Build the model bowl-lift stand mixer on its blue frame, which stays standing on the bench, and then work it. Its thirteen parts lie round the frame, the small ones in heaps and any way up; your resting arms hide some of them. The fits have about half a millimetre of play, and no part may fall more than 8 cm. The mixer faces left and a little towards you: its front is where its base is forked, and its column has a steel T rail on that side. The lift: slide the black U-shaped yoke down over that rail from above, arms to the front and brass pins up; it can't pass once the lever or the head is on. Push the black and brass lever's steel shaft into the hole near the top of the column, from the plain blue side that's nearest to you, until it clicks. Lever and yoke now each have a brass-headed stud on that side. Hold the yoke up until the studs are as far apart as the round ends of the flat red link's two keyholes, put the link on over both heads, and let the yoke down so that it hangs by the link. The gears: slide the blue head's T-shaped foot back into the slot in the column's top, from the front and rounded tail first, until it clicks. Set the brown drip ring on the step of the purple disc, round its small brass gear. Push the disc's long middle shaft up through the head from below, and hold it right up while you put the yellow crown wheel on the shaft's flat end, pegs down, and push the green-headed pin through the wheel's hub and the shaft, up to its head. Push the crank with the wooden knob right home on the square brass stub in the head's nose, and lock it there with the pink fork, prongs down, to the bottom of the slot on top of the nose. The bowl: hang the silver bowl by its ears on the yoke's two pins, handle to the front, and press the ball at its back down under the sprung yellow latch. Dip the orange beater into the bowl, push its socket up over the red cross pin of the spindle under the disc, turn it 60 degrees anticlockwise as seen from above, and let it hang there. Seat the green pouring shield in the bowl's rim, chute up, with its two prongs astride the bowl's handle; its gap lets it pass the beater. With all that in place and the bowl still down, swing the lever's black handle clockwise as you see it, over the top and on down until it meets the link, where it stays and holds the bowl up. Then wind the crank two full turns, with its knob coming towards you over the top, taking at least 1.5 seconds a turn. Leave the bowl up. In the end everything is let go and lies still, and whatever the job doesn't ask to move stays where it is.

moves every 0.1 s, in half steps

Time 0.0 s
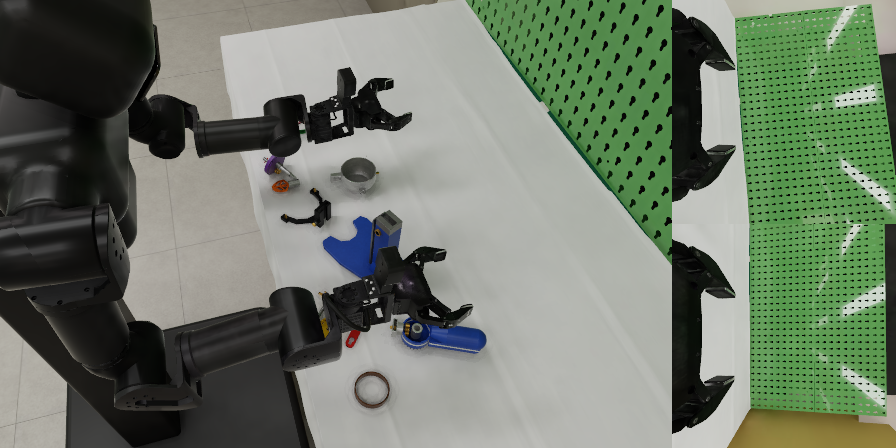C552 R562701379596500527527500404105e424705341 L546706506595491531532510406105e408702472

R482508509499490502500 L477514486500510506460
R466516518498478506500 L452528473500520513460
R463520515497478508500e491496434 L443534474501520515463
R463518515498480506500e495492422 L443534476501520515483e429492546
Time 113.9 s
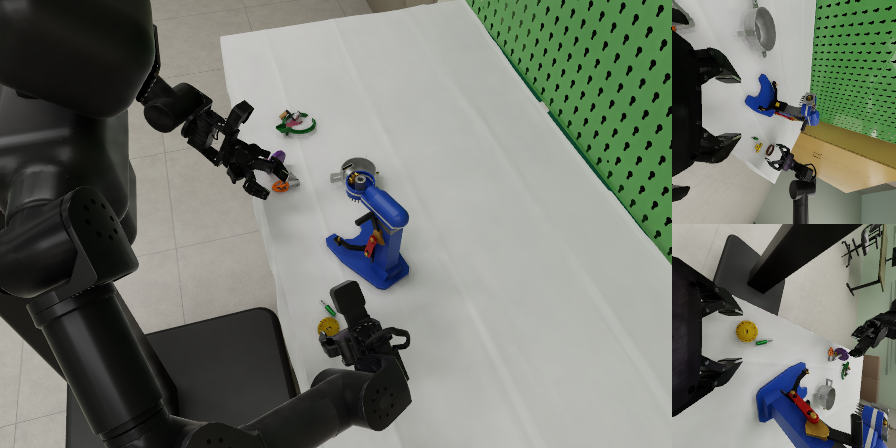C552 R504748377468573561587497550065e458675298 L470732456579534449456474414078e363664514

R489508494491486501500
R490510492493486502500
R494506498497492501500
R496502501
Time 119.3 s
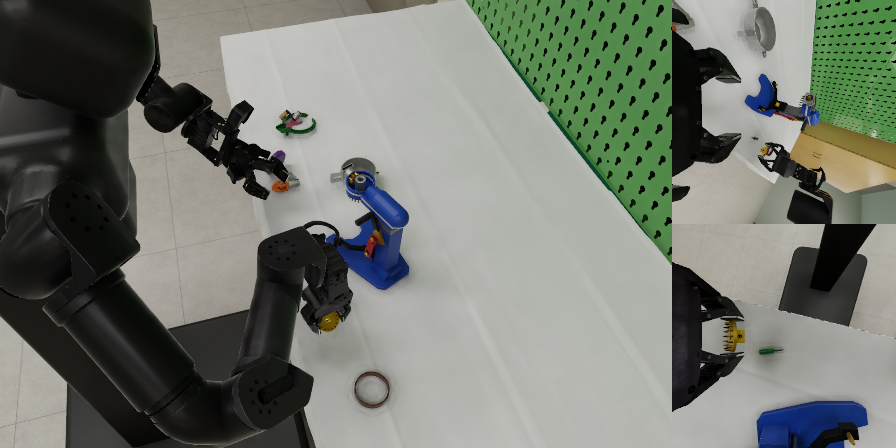C552 R498753382503600495585500552048e467678311 L470732456579534449456474414078e363664514

hold
hold
hold
R499478523508498501490
R497458546516498501490
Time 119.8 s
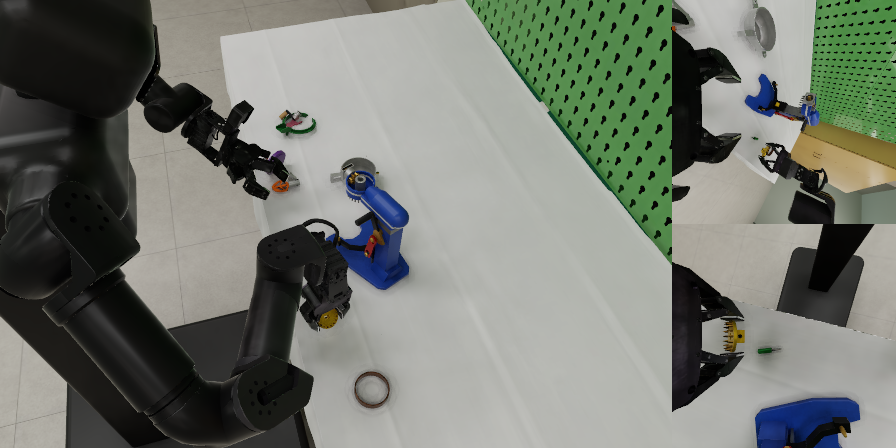C552 R498751385502600498585499553048e467677311 L470732456579534449456474414078e363664514

R499448557521498501490
R500464538515498501490
R498466537515498501490 L502488505492498499483
R496458547518498502490 L506476508482494498483
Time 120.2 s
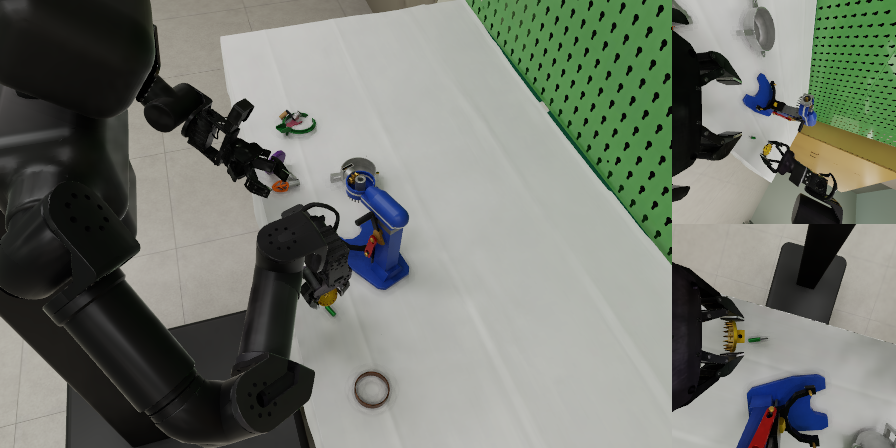C552 R497742394501599510584494553048e468677311 L471730456580531448457470415069e363664514

R495448558523496501490 L504472512480494497488
R496466537515498501490 L501486509487496500500
R496468537515498501490 L501486509487496500500
R494458549518498502490 L502478511481494500500
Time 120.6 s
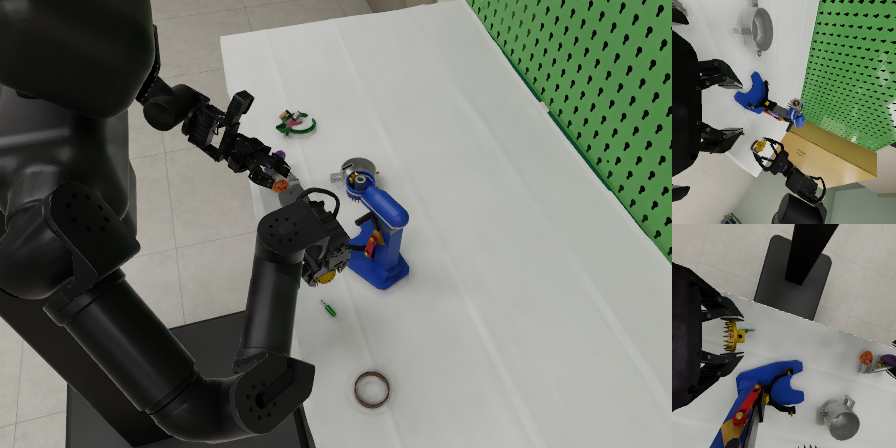C552 R496734402500598522584488553048e468678313 L472725458582523448459460418062e362664514

R493448557520496503490 L504474514479492499500
R496466537514498503490 L502486507488496498500
R498466537515498501490 L502484505486496497500
R494458549518498502490 L505476510479492499500
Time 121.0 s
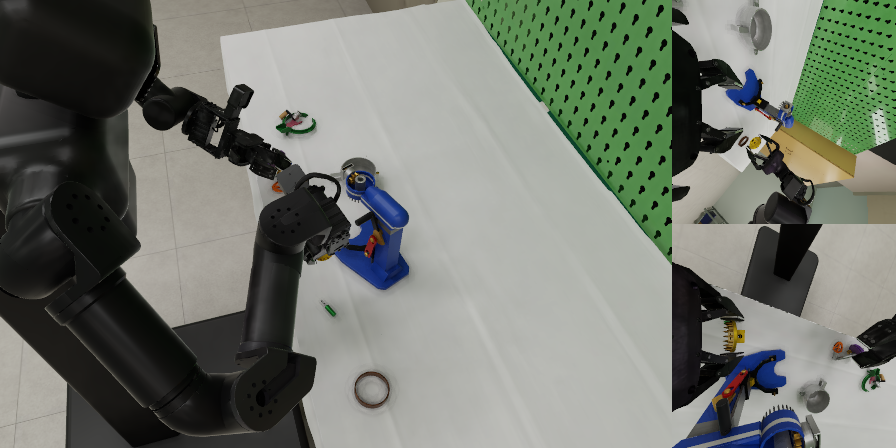C552 R496726411498594533583483553048e469679315 L473720460585516449463450422062e361664513

R493450559523496501490 L504474514479492499500
R496468537515498501490 L500482506488496498500
R495470539515498501490 L502482507486496497500
R493464552520498503490 L506474508479494499500
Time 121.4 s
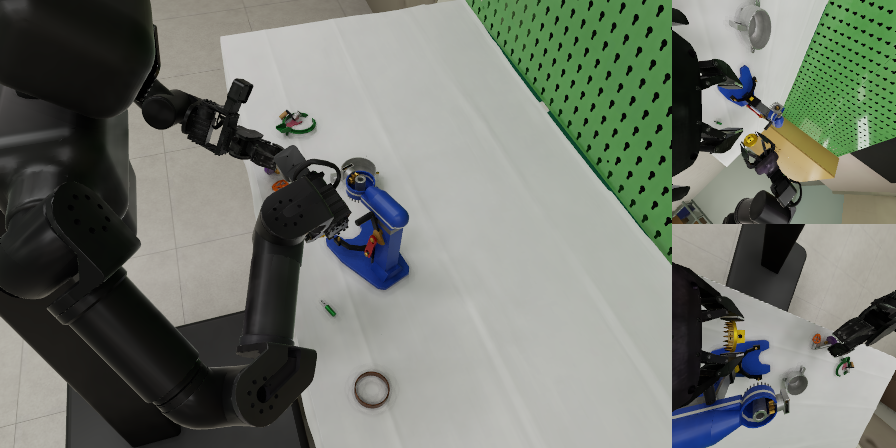C552 R494719421496589545582477552048e469681318 L474716462587509451465441427062e360664513

R492456561522496503490 L505470510477492499500
R493462563525496502490 L505468510478494497500
R494466568527498503490 L505470510477492499500
R491472563524498504490 L505470510477492499500
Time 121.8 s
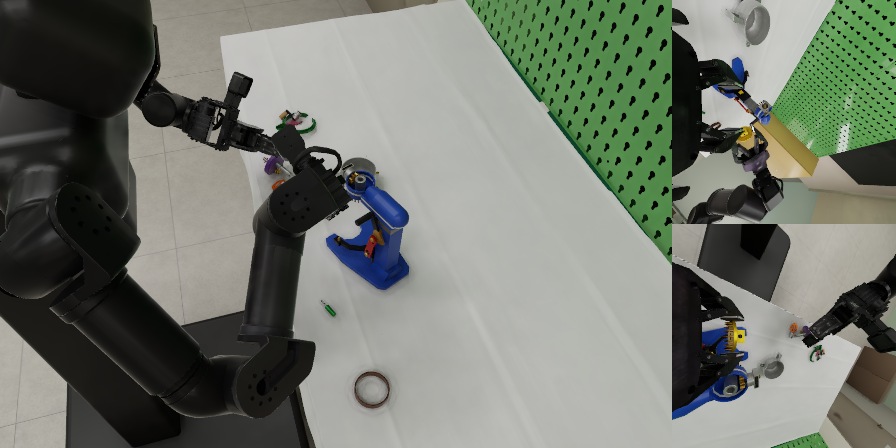C552 R493711434493580560581470550048e467684324 L476710464590500456469430436062e358664512

R493474563524496504490 L503468510478494497500
R494476568526496505490 L504468512478492497500
R494478566524498504490 L504470512477492499500
R492478565524498504490 L505470510477494499500
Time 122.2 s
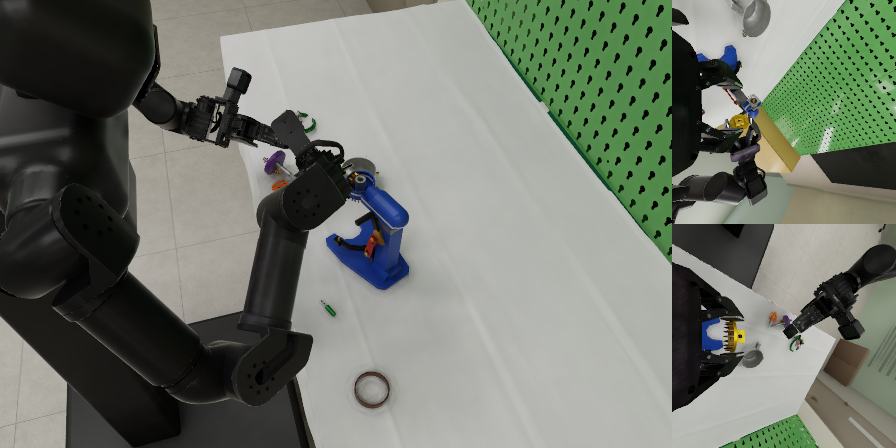C552 R492705448490568573581463546048e465688331 L477703467592492461471420447062e357664511

R492478565527496503490e481522538 L505468510478494497500
R493482559524498504490 L503472510480494497500
R496490537513500505490 L502484505488496498500
R496490530512498502490 L499494502
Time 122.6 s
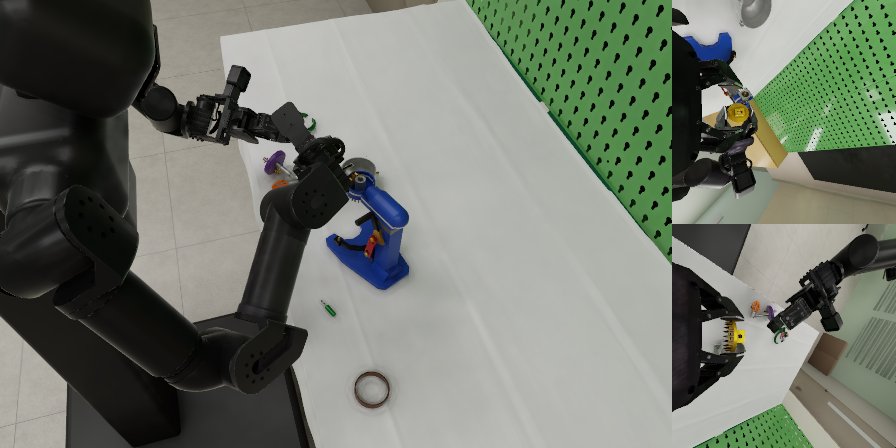C552 R490702458488557581581458542048e462691337 L478699468593486466471415456062e356664510

R497488533515498501490
R496492530511498504490e505496510
R498492525508500503490e511492506
R500492519506500500490
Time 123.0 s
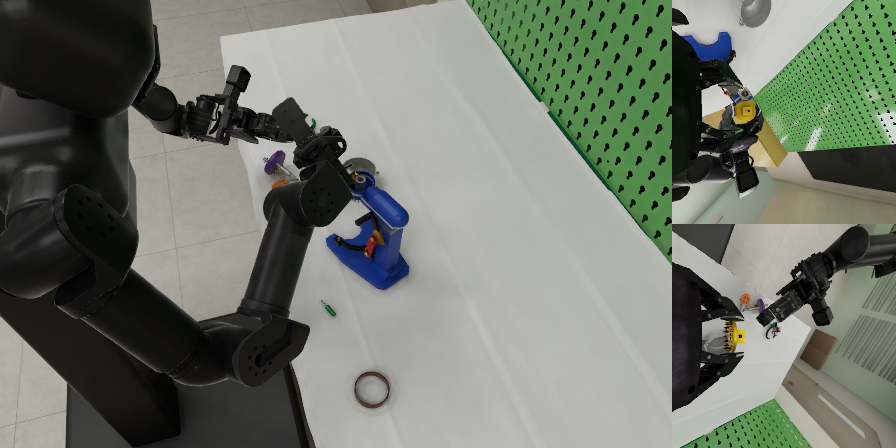C552 R490700463487550585581456539048e463691339 L478699468593486466471415456062e356665510

R497494516506498500490
R497496516506498500490
R499496515
R497496514506500502490e513492500
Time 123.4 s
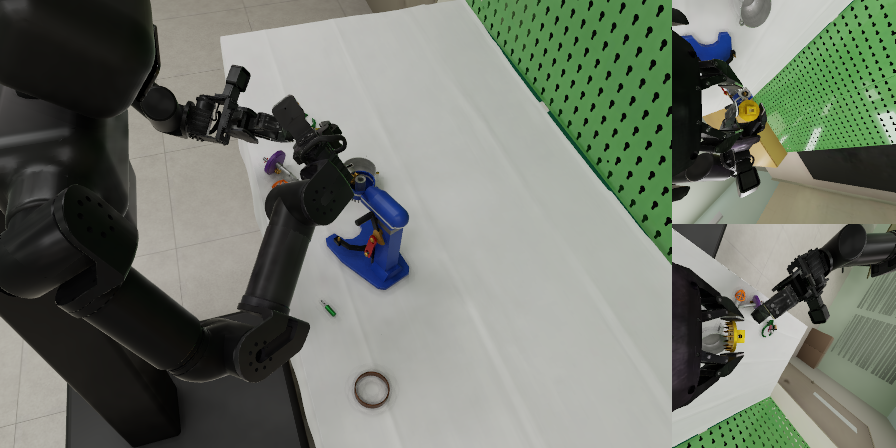C552 R489699466486547587581455538048e463691340 L478699468593486466471415456062e356664510

R497496514506500502490e516488497
R501500504
hold
hold
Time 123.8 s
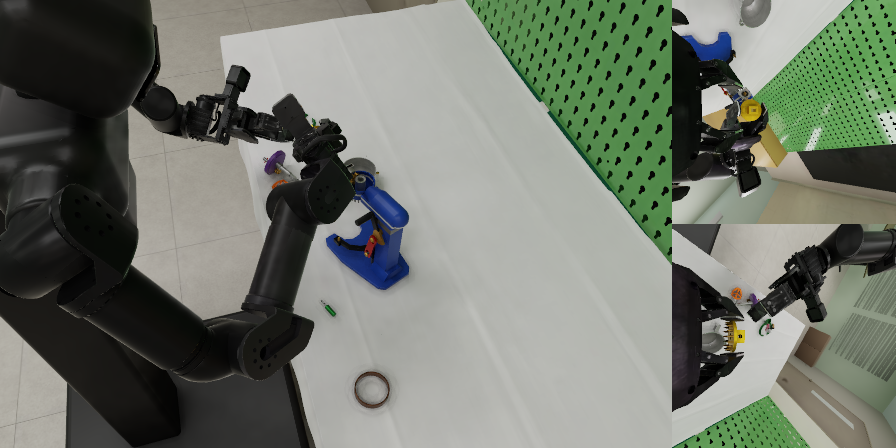C552 R489698467485546588581454537048e465689340 L478699468593486466471415456062e356665510

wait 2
L520494492498500499500
L537490485496500499500
L541488486
L525492494
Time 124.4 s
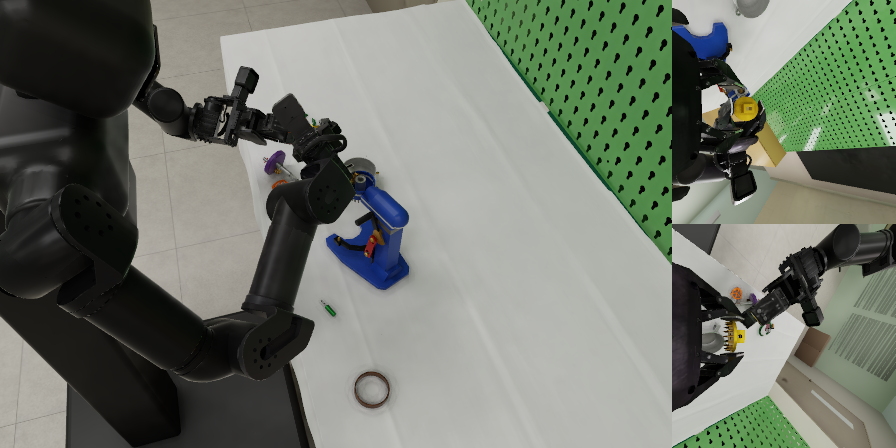C552 R489698467485545588581454537048e465689340 L483697466593485466470414457062e358669509

L521496494
L521500494
L521498494
L518498496
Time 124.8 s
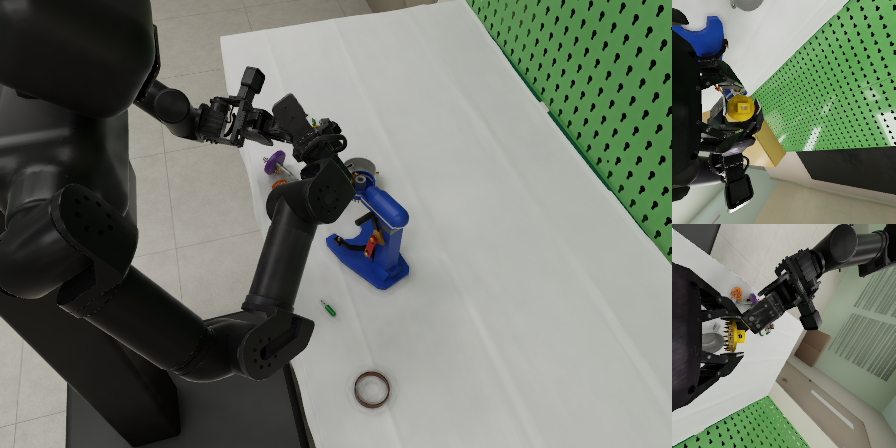C552 R489698467485545588581454537048e465689340 L487696465593485466470415457062e360672508

L514498496
L514500496
L514500496
L516500497
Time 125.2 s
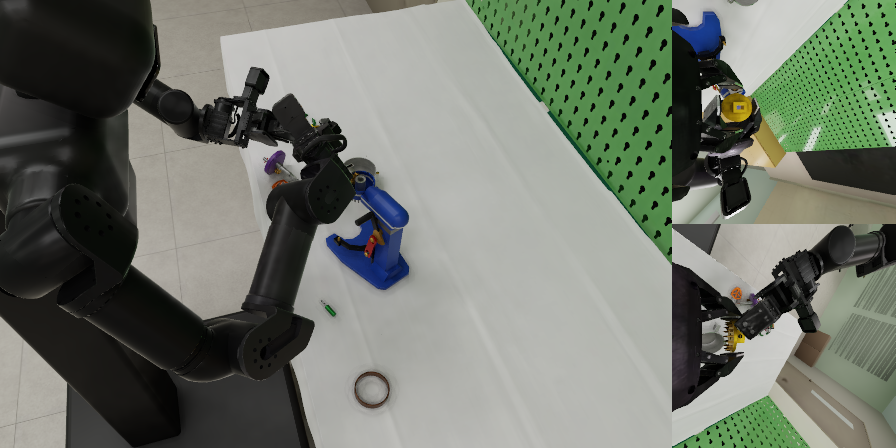C552 R489698467485545588581454537048e465689340 L489696464593484466470415458062e361674507

L511500498
L504502499500498500473
L502502501499500502473
L502502501499500502482
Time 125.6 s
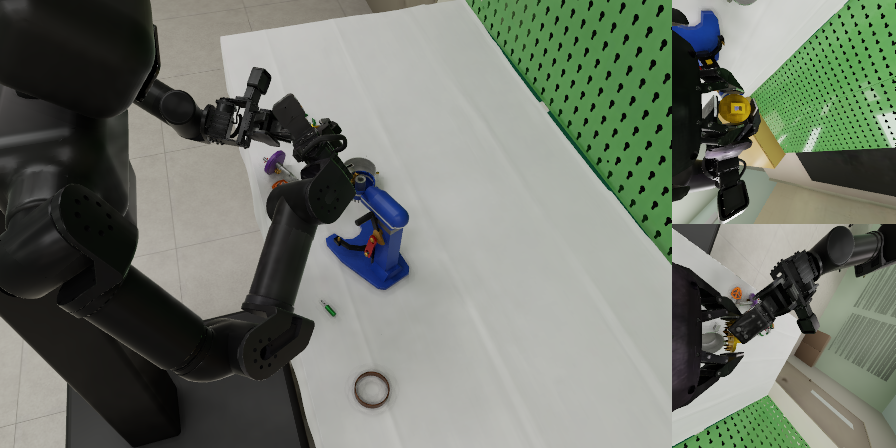C552 R489698467485545588581454537048e465689340 L490696464593485466471414457048e362675507

L501500498500500500489
L501500498500500500489
L501500498500500500489
hold
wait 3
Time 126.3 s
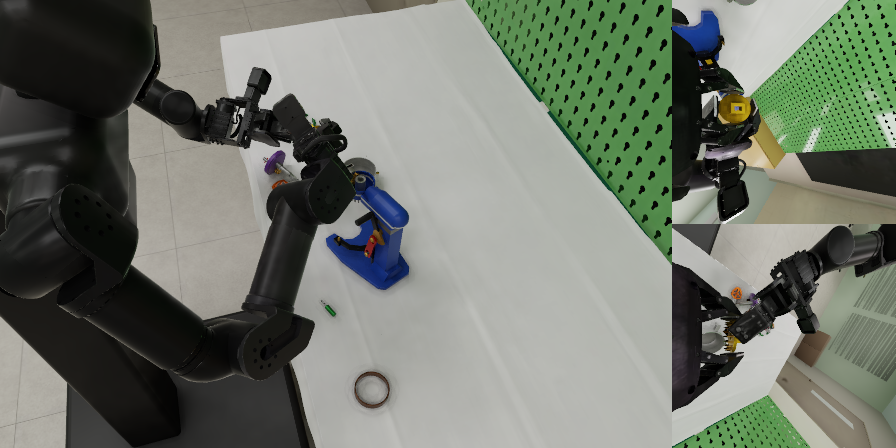C552 R489698467485545588581454537048e465689340 L490696464593485467471414457047e362675507

R499500502500500500514
R499500502500500500513
R500500500500500500510
hold
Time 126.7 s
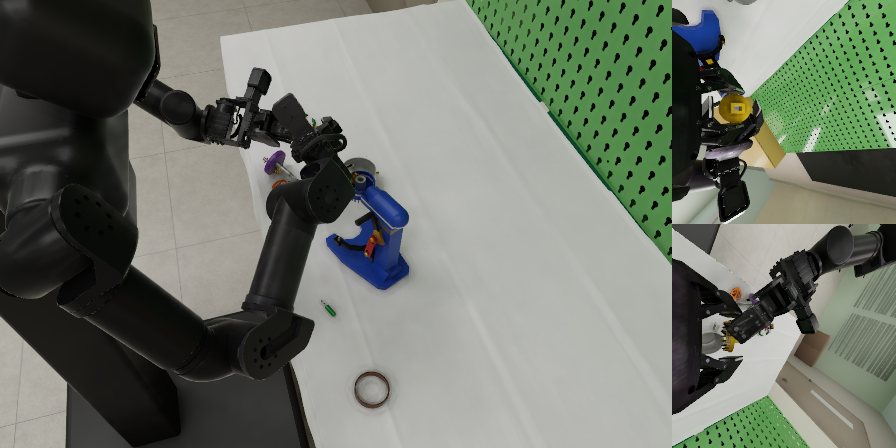C552 R489698468485545588581454537059e465689340 L490696463593485466471414458047e362675507

hold
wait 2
R503492486
R505486472
R508478458
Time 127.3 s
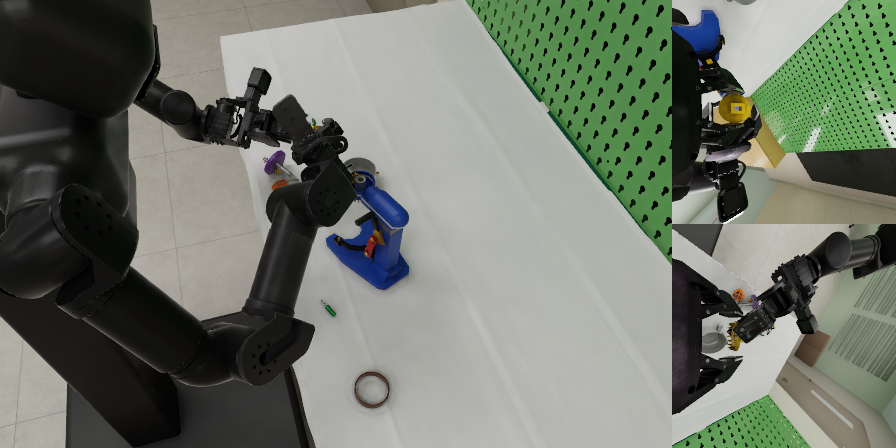C552 R490696464485546588581454537060e465689337 L490696463593485466471414457047e362675507

R507478456
R506480464
R506484470
R505486474
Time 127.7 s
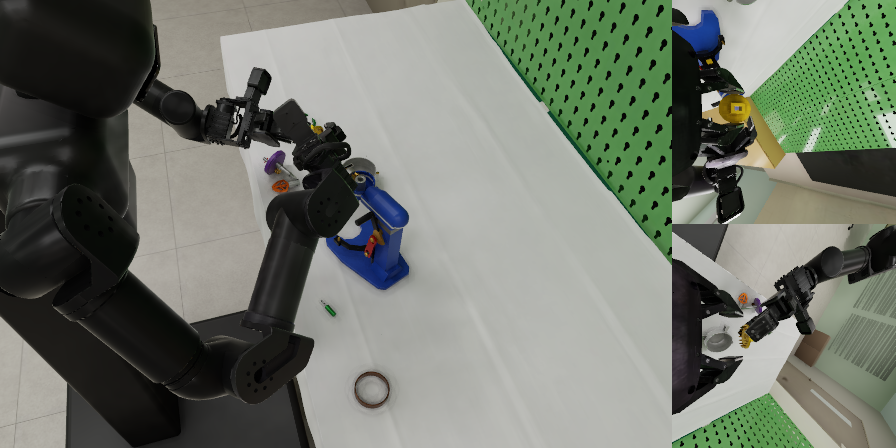C552 R491693457486546588581454537060e465688331 L490696463593485466471414457047e362675507

R503488478
R501490484
R503492486
R503494486
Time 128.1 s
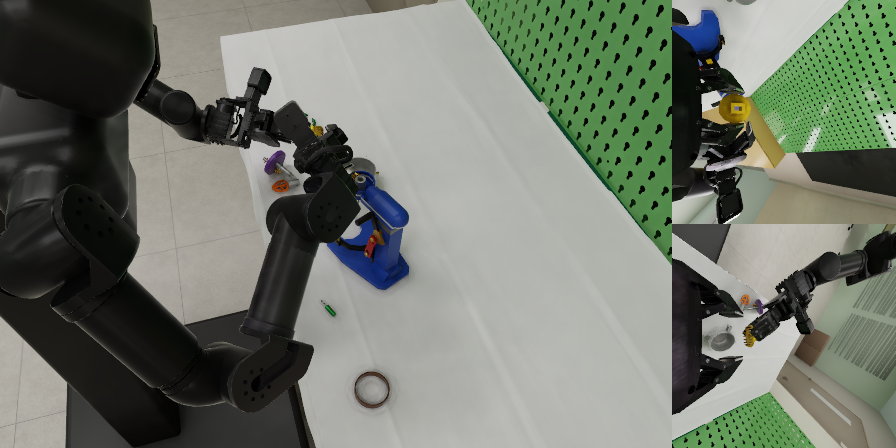C552 R492691453486546588581454537060e465687329 L490696463593485466471414457047e362675507

R501494485
R500492487
R501494490
R499496496
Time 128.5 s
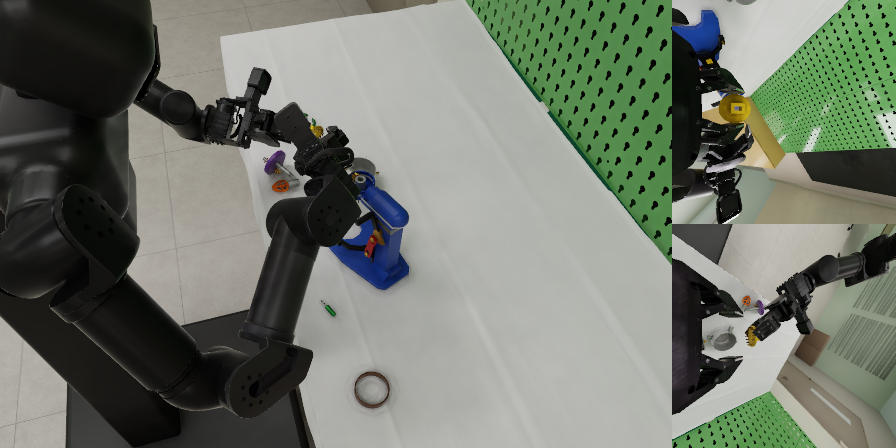C552 R492690451486546588581454537060e465687327 L490696463593485466471414457047e362675507

R499500497
hold
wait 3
R515502475503500499500
R532506450505502498500
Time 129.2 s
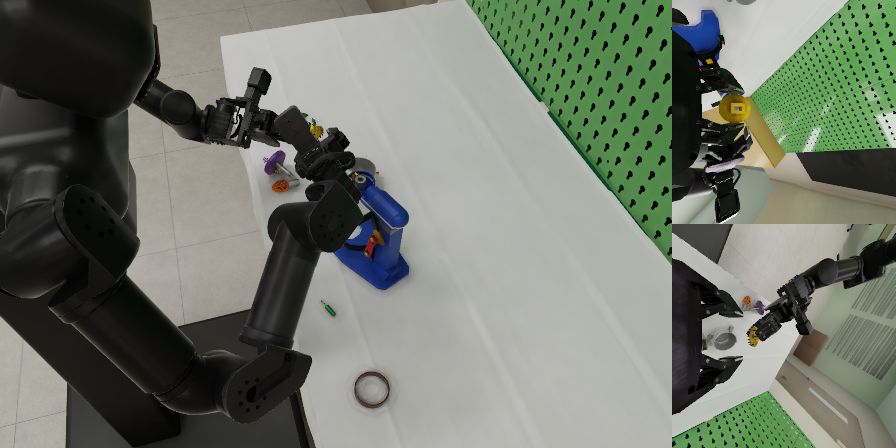C552 R492690450485544588580453537060e464687325 L490696463593485466471414457047e362675507

R542514440504506499500
R540514440504506499500
R542512440506506500500
R542512440506506500500
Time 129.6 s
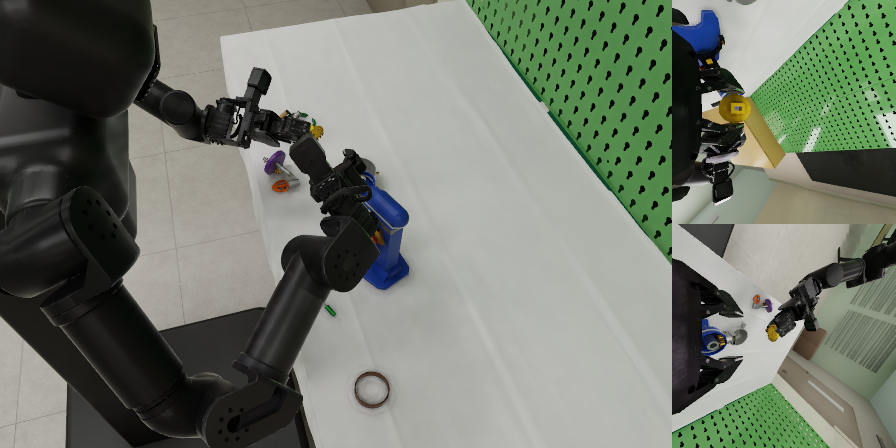C552 R501692436489540591581451532060e460686315 L490696463593485466471414457047e362675507

R539520442504504499500
R541524442504504499500
R538526445504506499500
R535532447504506499500
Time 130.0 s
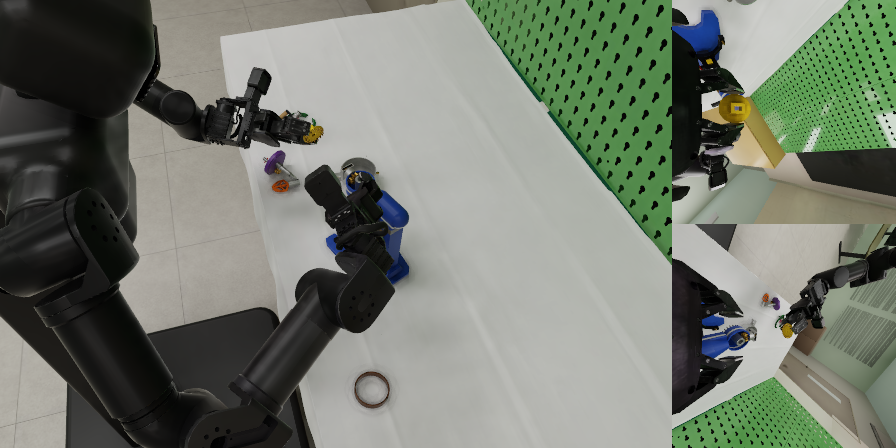C552 R509696425491537593581448528060e458685309 L490696463593485466471414457047e362675507

R535538447
R534538450502504501500
R531540453504504499500
R531548453504504499500
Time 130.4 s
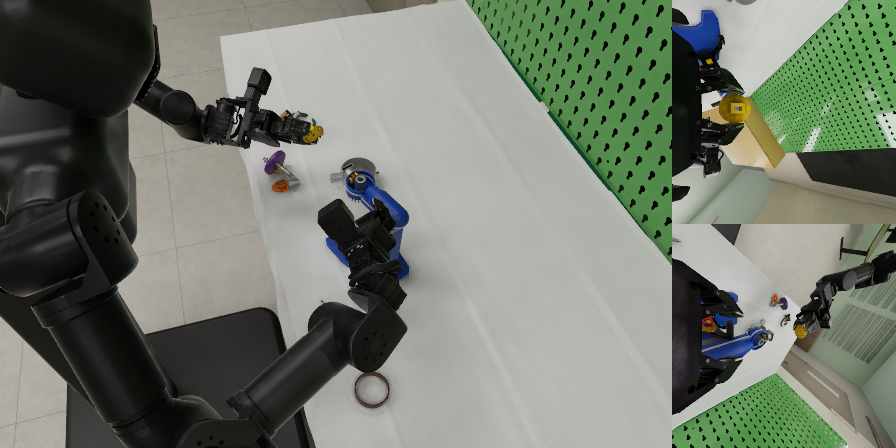C552 R515703415493534594581447525060e456685307 L490696463593485466471414457047e362675507

R530552455504506501500
R529548457504504499500
R529548457504504499500
R529546459
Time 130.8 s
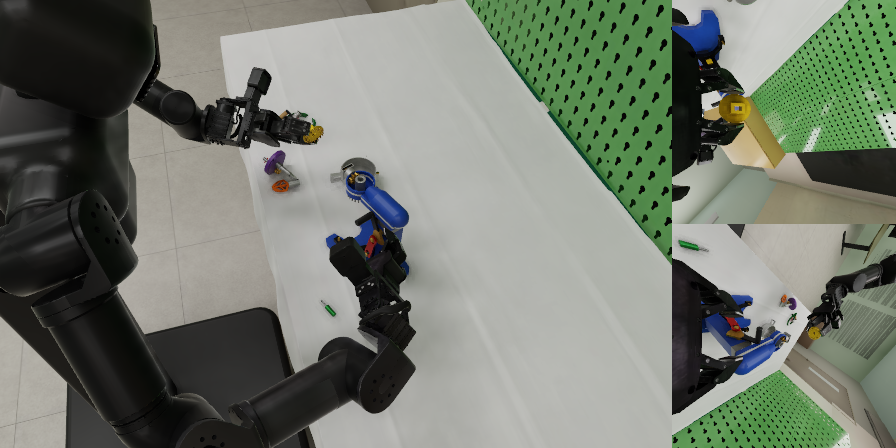C552 R520714406496531595581446522060e455686308 L490696463593485466471414457047e362675507

R521526476
R519518481503502499500
R517518482
R515522480502502501500
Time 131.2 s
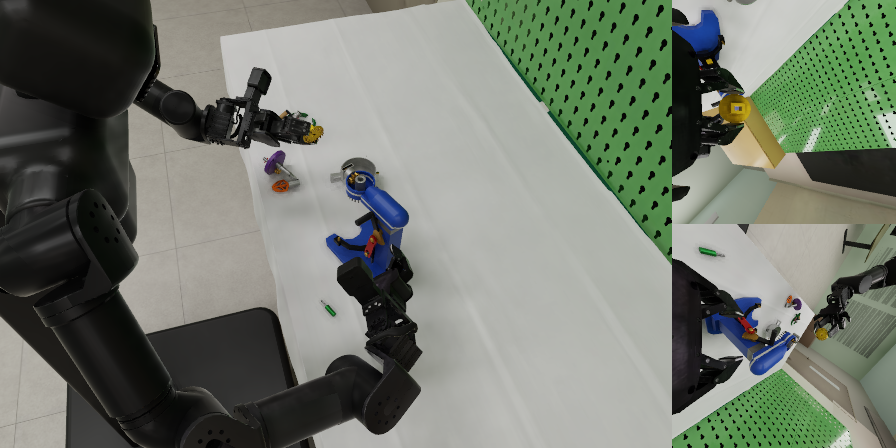C552 R523719401497530595581445520060e456686310 L490696463593485466471414457047e362675507

R513514486
R512512489502502501500
R511508491
R509508492
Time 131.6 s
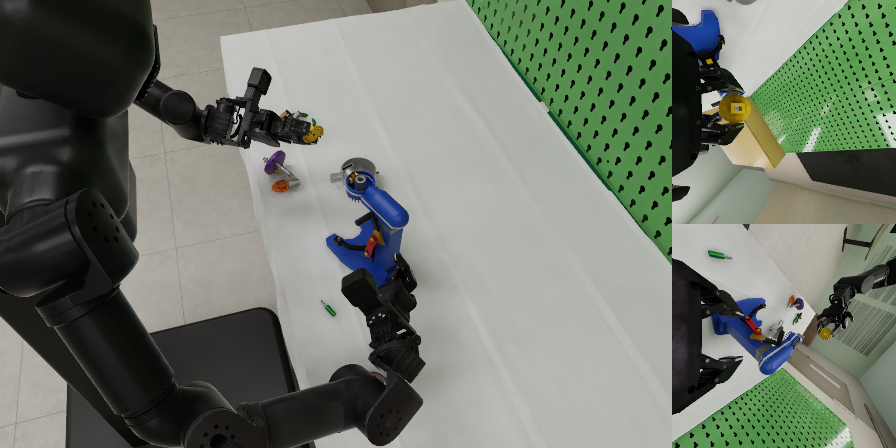C552 R525721398497529596582446519060e457687312 L490696463593485466471414457047e362675507

R509506492
R506506494503502499500
R506506494
R505504498
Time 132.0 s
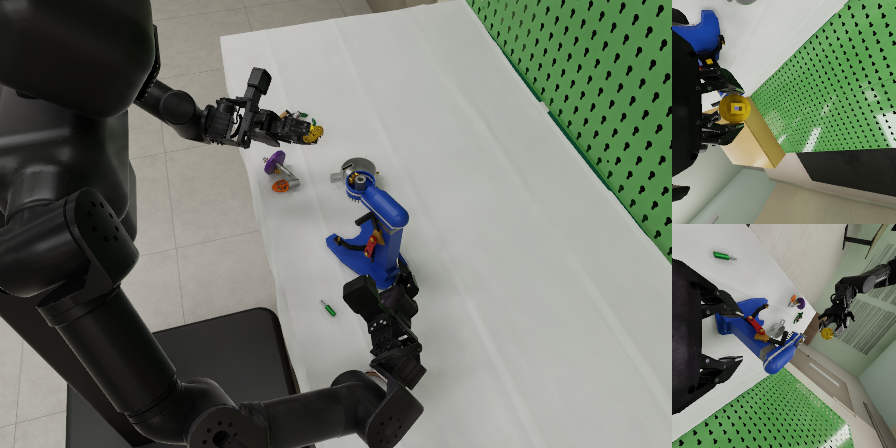C552 R526723397498528596582445518060e458687313 L490696463593485466471414457047e362675507

R504500499
R501498503
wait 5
L501520477513506505490
L503540454527510507490
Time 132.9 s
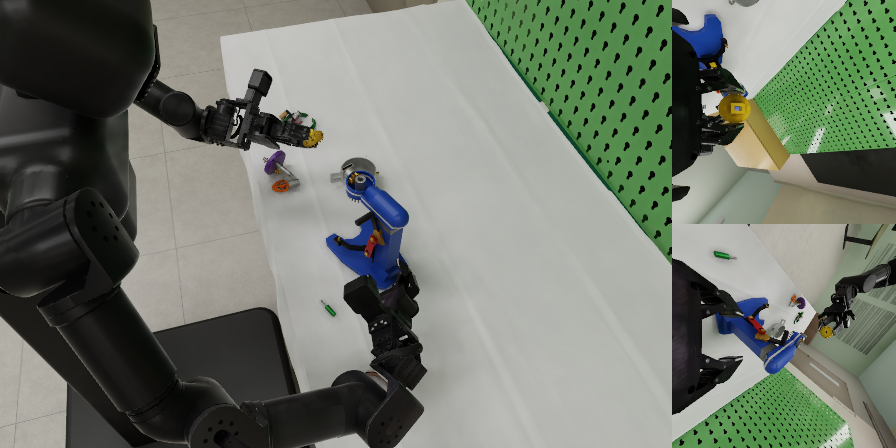C552 R527723397498528596582445518060e458687314 L490699460592489463471417452047e363675507

L503530467518508504490
L503528465517508506490
L504540451529510508490
L503526465520506505490
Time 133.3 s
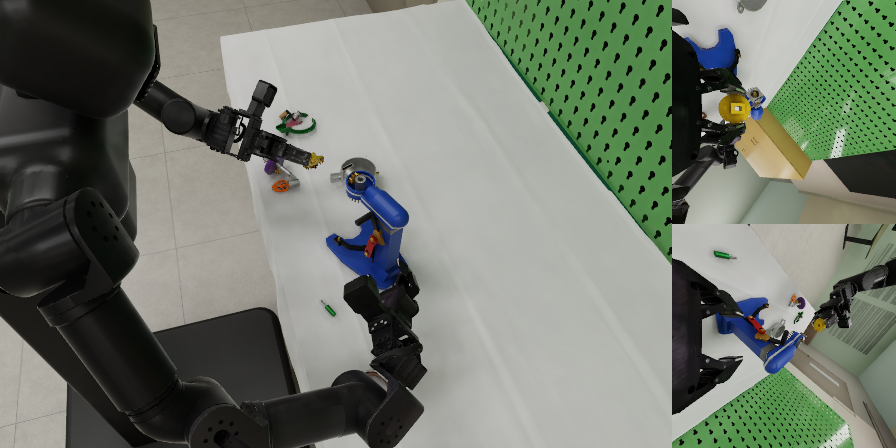C552 R527723397498528596582445518060e458687314 L490706452590500457471424441047e365677507

L505526466518506504490
L505542453527510507490
L505528466517508506490
L507524467519508506490
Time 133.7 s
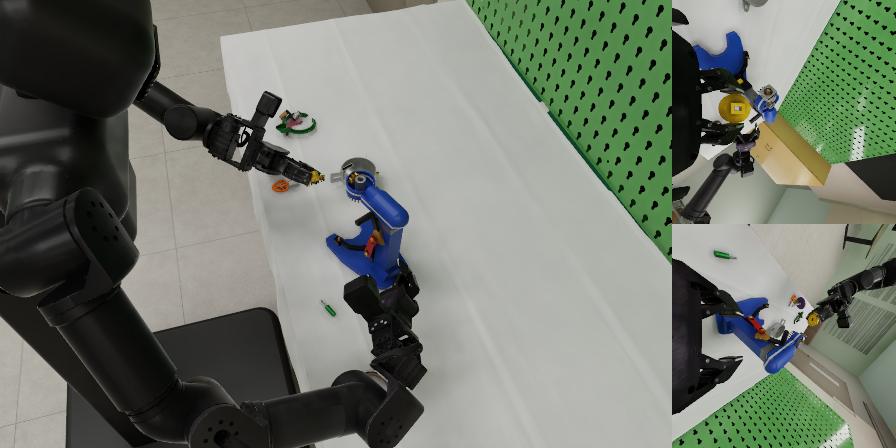C552 R527723397498528596582445518060e458687314 L491713444587511452471433432047e368680506

L505540453529510508490
L504522463518508504490
L509520461516508503490
L511534449525510507490
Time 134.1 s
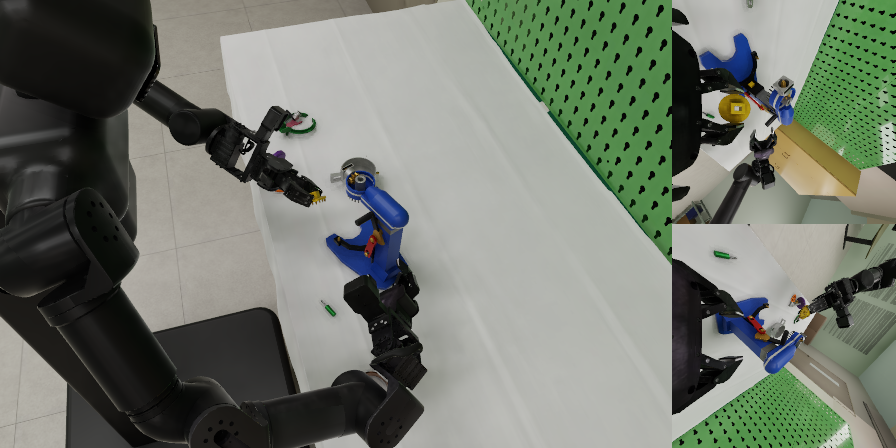C552 R527723397498528596582445518060e458687314 L492720436583524450470444423047e373683505

L510524459520508505490
L518518460518506502490
L524528449523508506490
L522524448518508504490
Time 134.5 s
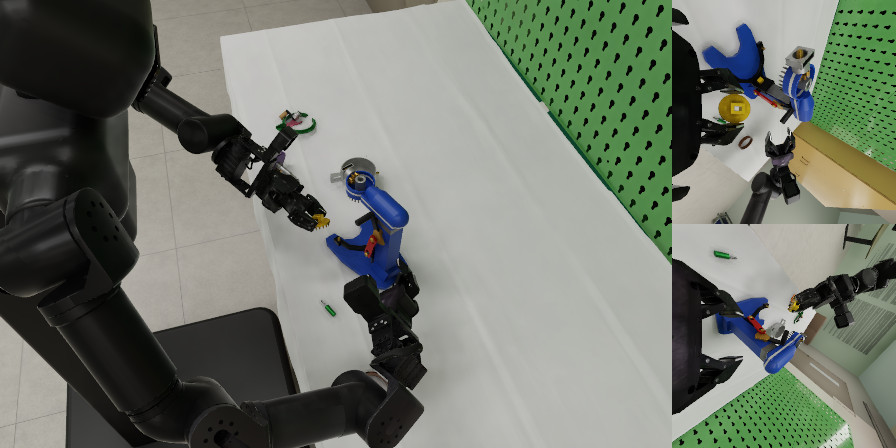C552 R527723397498528596582445518060e458687314 L494727427579535450467455417047e380688501

L529520453518508502490
L531528447521508505490
L537524443520508505490
L537522441520508505490
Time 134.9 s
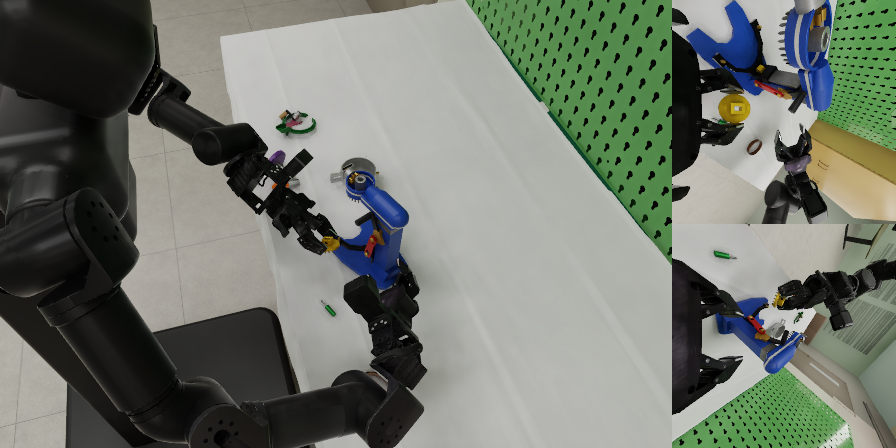C552 R527723397498528596582445518060e458687314 L499734416574546452464466413047e390694495

L537524441522508503490
L540522440522510503490
L526510462512506502490
L528510463512504502490
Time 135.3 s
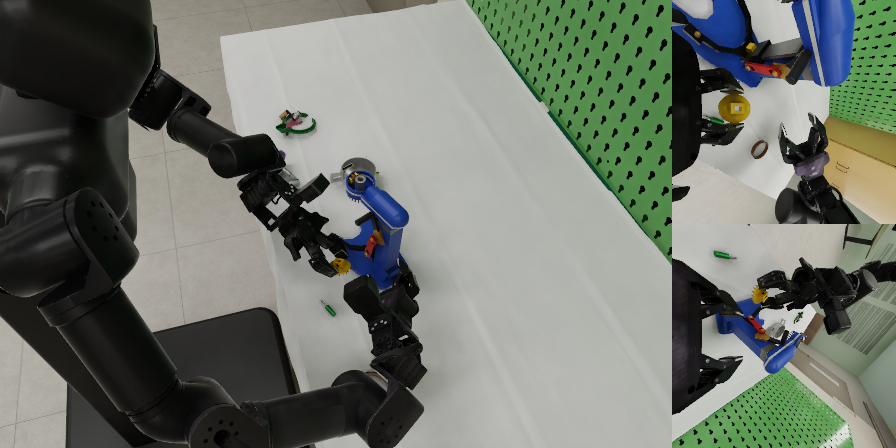C552 R527723397498528596582445518060e458687314 L505738407570555454461476411047e402698487

L531528453520506505490
L536526438520510505490
L526510462512506502490
L525510464513504500490
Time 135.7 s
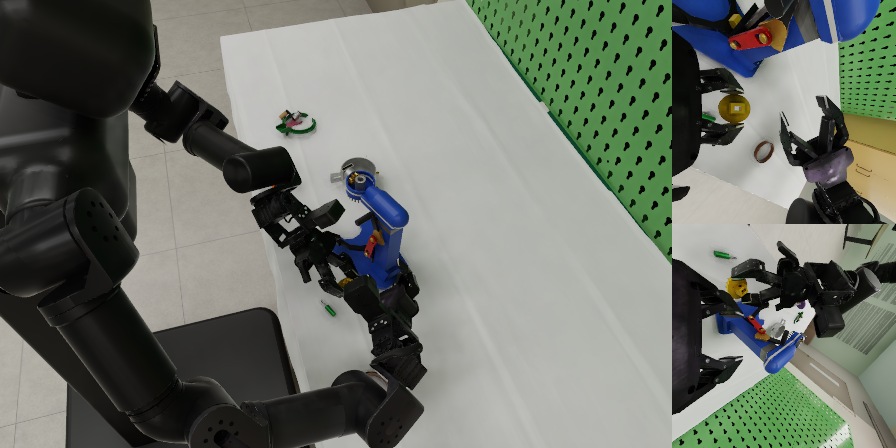C552 R527723397498528596582445518060e458687314 L510743398566562458457485411047e413699478

L530526455520506503490
L534528438521510505490
L524510462512506502490
L522512467512504502490
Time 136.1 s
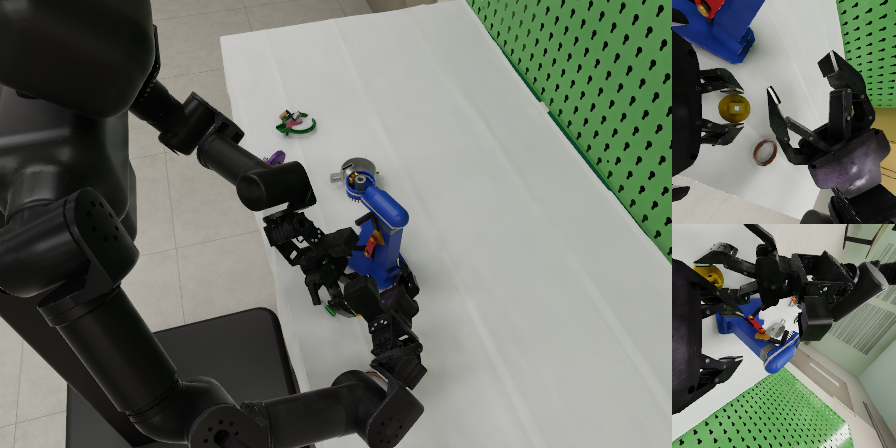C552 R527723397498528596582445518060e458687314 L514748389562569463454494412047e423698468

L523528470516504503490
L522524461512506502490e550480464
L517516474510504501490e541480480
L513516492506502500490
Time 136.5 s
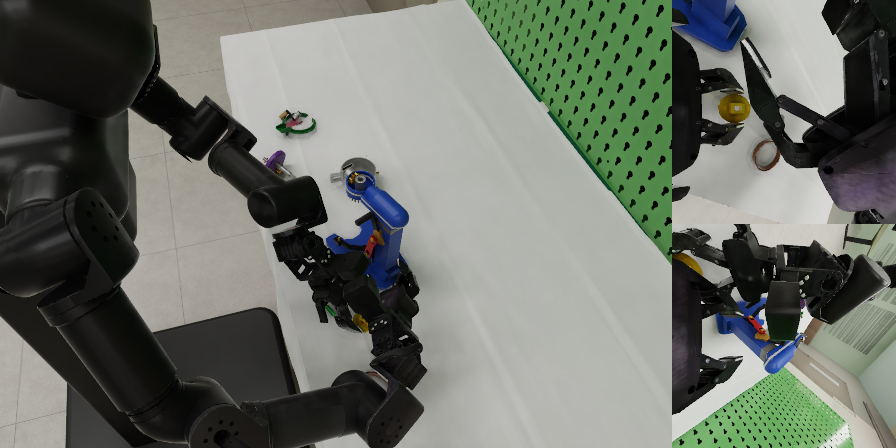C552 R527723397498528596582445518060e458687314 L518753383560573466451499413047e430696462

L508518496
L502522501
L500518500
L501516498e511492504
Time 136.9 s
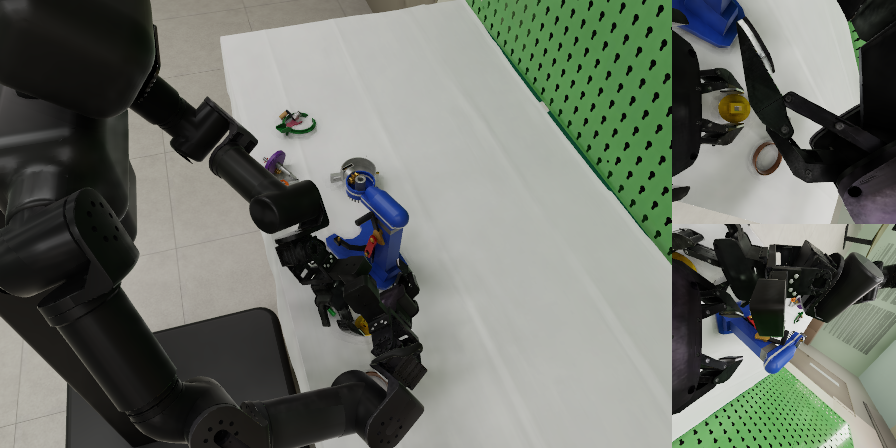C552 R527723397498528596582445518060e458687314 L518757383560573466451499413047e430695461

L498512499e513490506
L504510506
L504512506
L501514503
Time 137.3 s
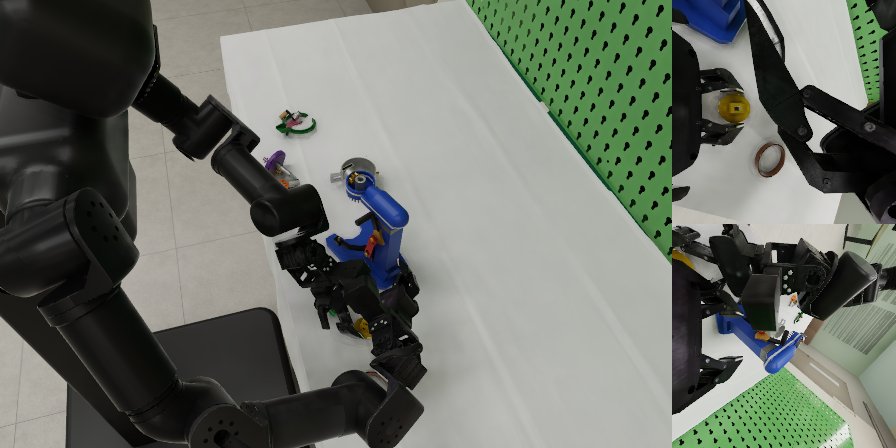C552 R527723397498528596582445518060e458687314 L518759383560573466451500413047e431694462

L502508501
hold
hold
hold
hold
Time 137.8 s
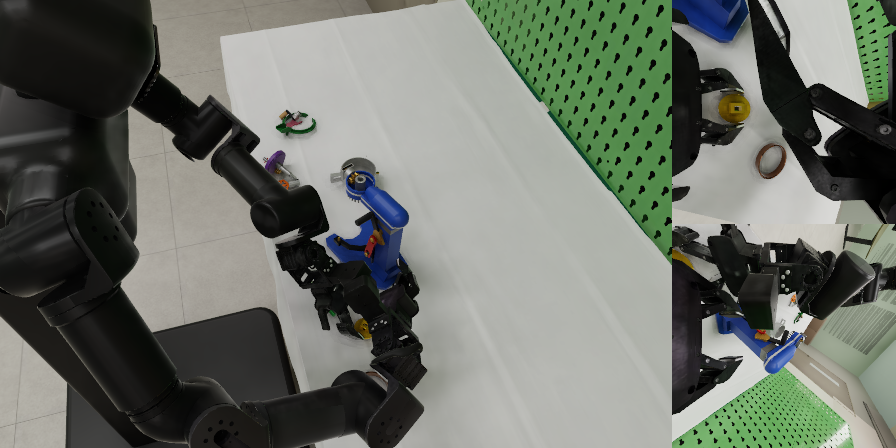C552 R527723397498528596582445518060e458687314 L518760383560573466451500413047e432694462

L500500500503500499519
L500500500503500499519
L500500500500500500514
hold
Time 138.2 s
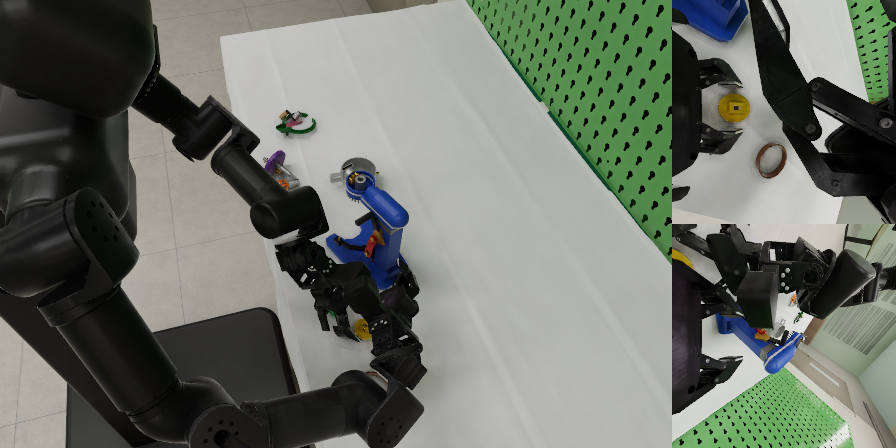C552 R527723397498528596582445518060e458687314 L518760383560573467451500413064e431695462

hold
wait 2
L489486507
L476470513
L461452521
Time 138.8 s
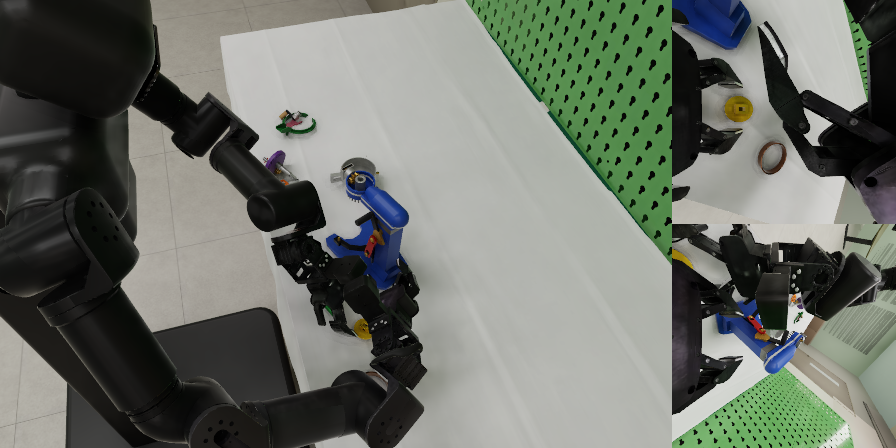C552 R527723397498528596582445518060e458687314 L515756385560573467451501413064e430695465

L451444525
L470464515
L488490504
L496502501
